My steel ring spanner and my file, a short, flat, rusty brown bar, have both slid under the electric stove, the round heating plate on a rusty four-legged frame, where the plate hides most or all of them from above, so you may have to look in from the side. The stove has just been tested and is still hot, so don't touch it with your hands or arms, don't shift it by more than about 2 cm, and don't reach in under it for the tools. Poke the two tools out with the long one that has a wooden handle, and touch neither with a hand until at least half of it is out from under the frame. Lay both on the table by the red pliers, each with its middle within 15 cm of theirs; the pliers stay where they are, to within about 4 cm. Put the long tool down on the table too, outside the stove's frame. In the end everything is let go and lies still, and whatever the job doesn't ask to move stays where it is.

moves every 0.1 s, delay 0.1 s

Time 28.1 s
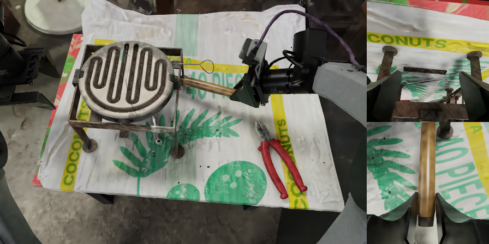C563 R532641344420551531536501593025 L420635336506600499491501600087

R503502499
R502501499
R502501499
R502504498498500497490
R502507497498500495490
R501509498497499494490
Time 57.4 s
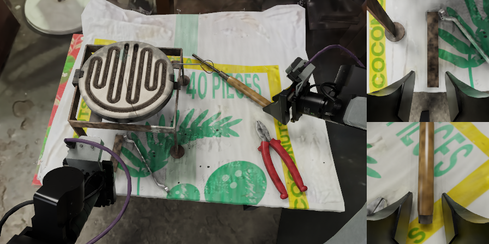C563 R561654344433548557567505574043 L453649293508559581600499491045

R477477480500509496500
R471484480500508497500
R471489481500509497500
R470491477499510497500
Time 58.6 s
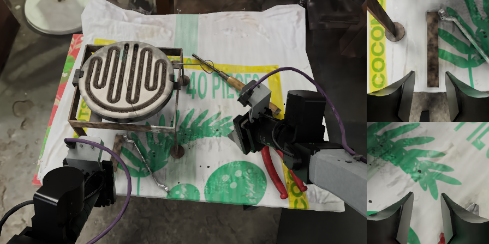C563 R531649319446560559576504565040 L453649293508559581600499491045

R476491479504515500500
R477491480505515501500
R476489481506515502500
R476489482507516503500
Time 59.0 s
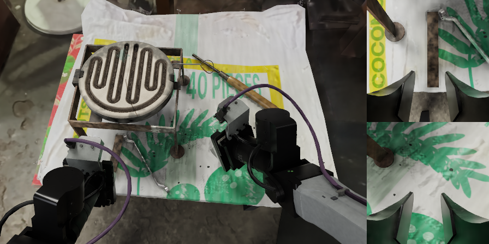C563 R520649309450562561578503562040 L453649293508559581600499491045

R476490482507516503500
R476489485508516504500
R475488487508516506500
R474486488508515507500
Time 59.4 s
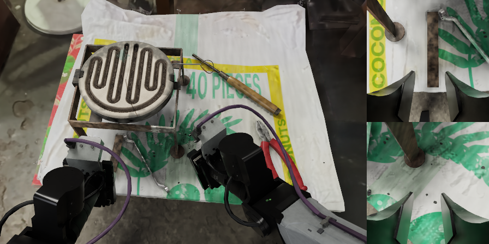C563 R508650299453562563581500559040 L453649293508559581600499491045

R484486495508514507500
R482489498507511507495
R477492499506508506495
R480492500505506506500
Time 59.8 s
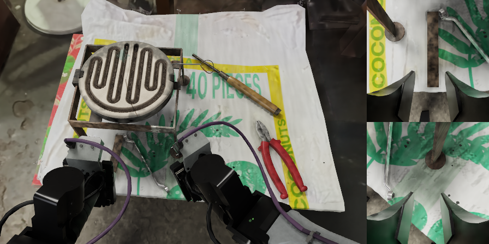C563 R501651294456561566582498557036 L453649293508559580600499491045

R475488501506505507500
R474482505507505508500
R471483504507504508500
R478483505506504508500
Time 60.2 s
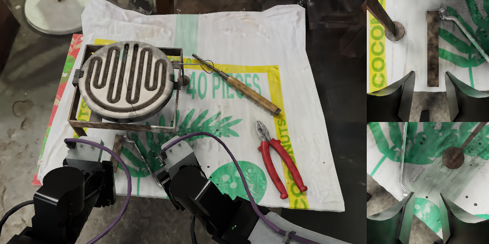C563 R494652290455562564580497559036 L453649293508559580600499491045

R482484508506506508500
R483484510506507508500
R481485509506507508500
R483484509506507509500
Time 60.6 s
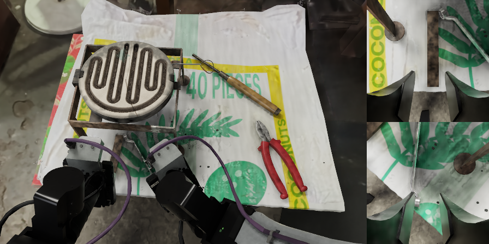C563 R490653290455561565581496559036 L453649293508559580600499491045

R484484509506507509500
R485484510505507509500
R484484510505507509500
R485484509505506508500
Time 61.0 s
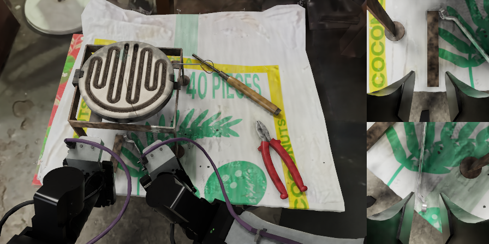C563 R487653290456561566581497558036 L453649293508559580600499491045

R488485508505506508500
R491485508505506508500
R493485508505506508500
R493485508505505508500
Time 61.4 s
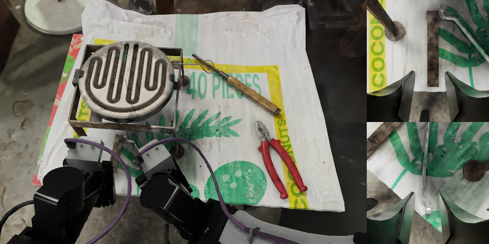C563 R486653290456560566582497557036 L453649293508559580600499491045

R493485508505505508500
R494485508505505508500
R495487507504504506500
R496490505503503505500
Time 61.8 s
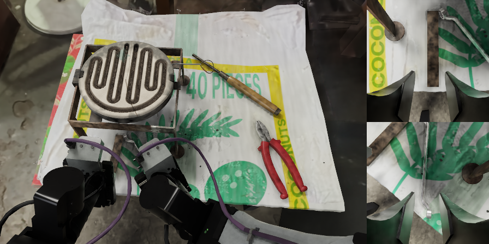C563 R485651292456557569584499555036 L453649293508559580600499491045

R498493503502502503500
R499495501
R500497500
R500498499
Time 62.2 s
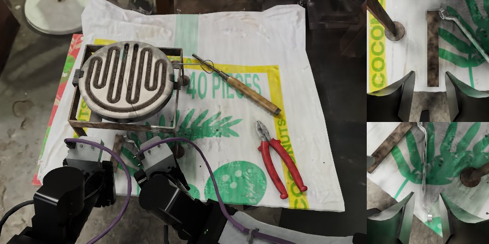C563 R484649292456554571585500553036 L453649293508559580600499491045

hold
hold
hold
hold
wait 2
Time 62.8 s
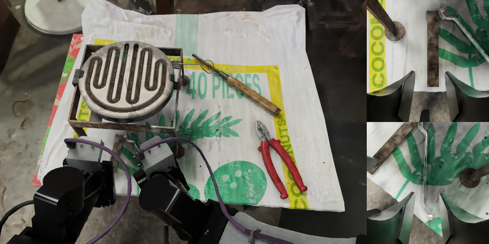C563 R484648292455554571585500553036 L453649293508559580600499491045

R501502500
R501502500
R497506502500500500500 L502501507503497499500
R493510505501500501500 L505502515506494498500
R491516506 L508507517506495498500
R491522507 L507511517505496498500
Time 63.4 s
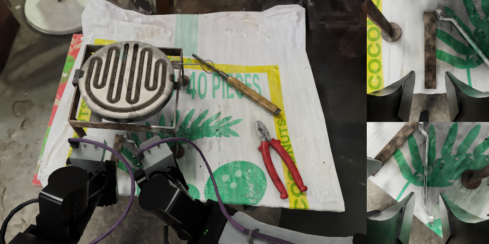C563 R483650293455553572585501553036 L455652293508560579600499490045

R493520506500500500500 L503506516506497498500
R494516506 L502501516507497497500
R496512506500500500494 L501497514508497497500
R498511505500500500494 L499501510506497498500
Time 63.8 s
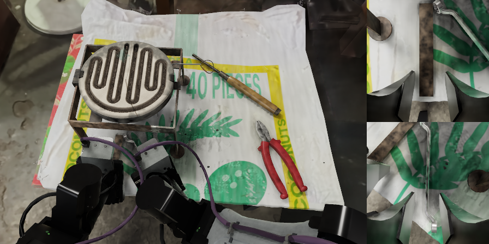C563 R481655294455553571585500553034 L457657295508561579600499491045

R499509504499500499490 L498503506504497499490
R499508503499500499493 L497505503503497499490
R499508502499500499479 L496506500501497500482
R499508502499500499483 L495508498500498500488
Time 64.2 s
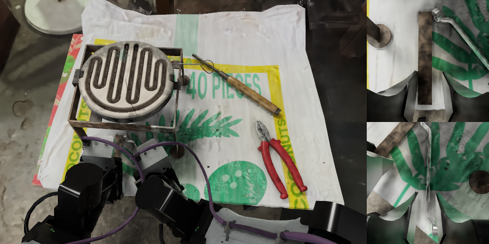C563 R481655294455553572585500553017 L457657297508558581600499491031

R499508502499500499483 L496508496498498500470
R499508503499500499493 L496509494498498501476
R501509501499500498494 L496511491495499501480
R503509499498499497494 L494513489494498502480
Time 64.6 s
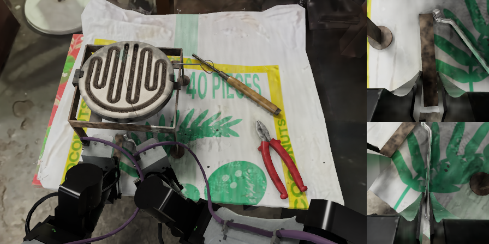C563 R480655295455552572585501552006 L457657298507557582600498492022

R506505496497499497494 L494506486494499502480
R507500494497499496494 L494499484493499502490
R508491491498499497494 L495487485495499501490
R509481489498499498494 L498476490499499500490
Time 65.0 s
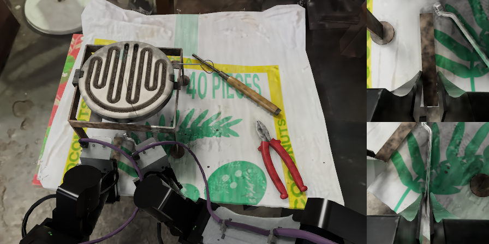C563 R481655295456553572585500552006 L455657294507560580600499492022

R508482490 L500478497
R505486493 L501484501
R503495494 L499492502
R502497495 L500492504
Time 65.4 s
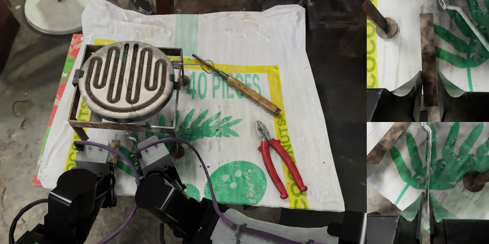C563 R483652294456554572585499552006 L455654292507561579600500491022

R500495496 L501488508503498499490
R499494496 L502486509504498498490
R499493497 L501487509504498498490
R499494499 L500490507504498499490
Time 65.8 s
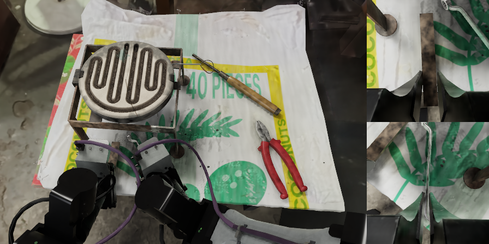C563 R483651293456555571585499553006 L456653292507561579600499492022

R500496500 L500494504
L499496503
L500496503
L500497503
